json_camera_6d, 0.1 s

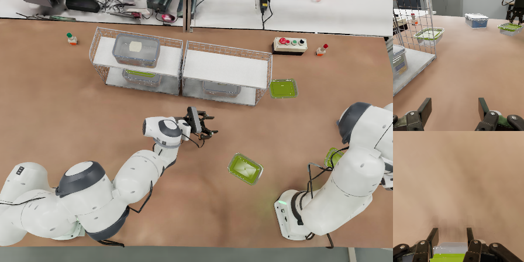R 783 205 1188, -1 32 95, -55 79 -27, 44. L 87 -29 1172, 86 -3 51, 21 92 -32, 70. Camera 1176, 5 -29 -95
{"right": {"position": [0.783, 0.205, 1.188], "rotation": [0.836, 0.522, -0.169, -0.548, 0.791, -0.272], "gripper": 0.044}, "left": {"position": [0.087, -0.029, 1.172], "rotation": [0.459, -0.380, -0.803, 0.214, 0.925, -0.315], "gripper": 0.070}}

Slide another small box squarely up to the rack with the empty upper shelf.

{"right": {"position": [0.746, 0.172, 1.196], "rotation": [0.896, 0.424, -0.131, -0.444, 0.847, -0.292], "gripper": 0.044}, "left": {"position": [0.087, -0.030, 1.171], "rotation": [0.460, -0.380, -0.803, 0.215, 0.924, -0.315], "gripper": 0.070}}
